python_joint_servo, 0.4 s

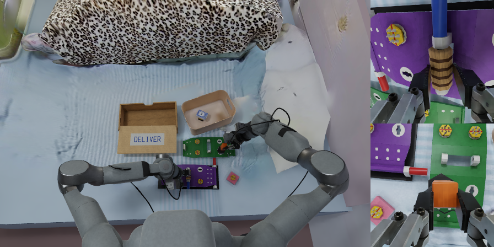R joints 37 37 -102 82 46 -3 -51, 477 -228 147, -1 42 -91, 100 3 1, 24. L joints -5 -56 76 -106 38 -7 46, 356 -33 64, 13 -38 -92, 3 93 -38, 26. Camera 55 -22 1418, 40 -1 -91, -3 -100 -1
right.servo_j([0.653, 0.654, -1.772, 1.433, 0.796, -0.046, -0.895])
right.gripper.move(0.024)
left.servo_j([-0.091, -0.978, 1.320, -1.848, 0.659, -0.127, 0.811])
left.gripper.move(0.026)

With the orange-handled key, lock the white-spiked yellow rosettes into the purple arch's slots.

right.servo_j([0.654, 0.607, -1.720, 1.664, 0.805, -0.246, -0.780])
right.gripper.move(0.000)
left.gripper.move(0.000)
